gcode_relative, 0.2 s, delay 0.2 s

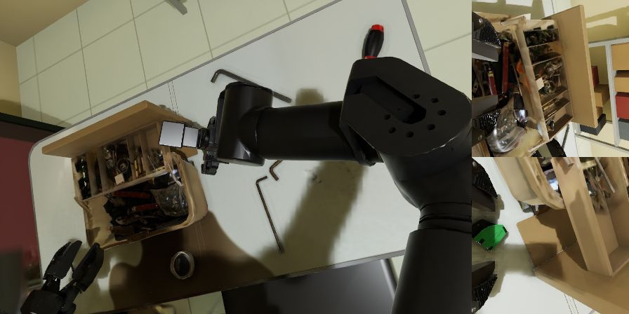R 449 54 21, 26 56 -79, 91 -41 1, 64. L 271 324 195, 78 -24 -57, -29 -96 0, 45. Camera 230 -273 727, 22 34 -92, -23 -89 -38

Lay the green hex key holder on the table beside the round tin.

T1 G91 G1 X0.6 Y-0.6 Z0.3 A0.0 B-0.3 C0.0 S24.1
T2 G91 G1 X0.0 Y0.0 Z0.0 A0.0 B0.0 C0.0 S45.7
